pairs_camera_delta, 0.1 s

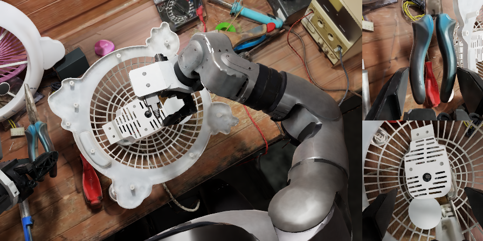R -43 -33 693, -47 39 79, -34 -91 25, 81. L -246 67 663, 29 -39 87, 89 -22 -40, 55. Camera 778, 0 -25 -97

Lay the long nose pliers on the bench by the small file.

R: position x=+5 y=-3 z=-9 rotation rx=-8.6 ry=-7.3 rz=+5.0 grip=+1 | L: position x=+25 y=-20 z=-25 rotation rx=+9.1 ry=+8.1 rz=+1.4 grip=-15
